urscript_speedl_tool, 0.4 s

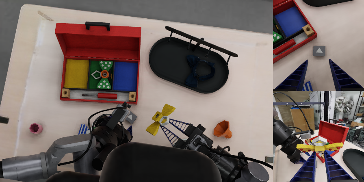R 83 1012 92, -79 8 61, 62 0 79, 22. L -44 1168 108, 36 82 44, 82 -5 -57, 56. Camera 1222, 0 98 18, 100 0 0

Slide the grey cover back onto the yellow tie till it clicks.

speedl(in_tool([0.000, 0.000, 0.000, 0.00, 0.00, 0.00]), a=5) # right
rq_move(255) # right
speedl(in_tool([-0.008, 0.004, 0.004, 0.02, 0.02, 0.13]), a=5) # left
rq_move(116) # left
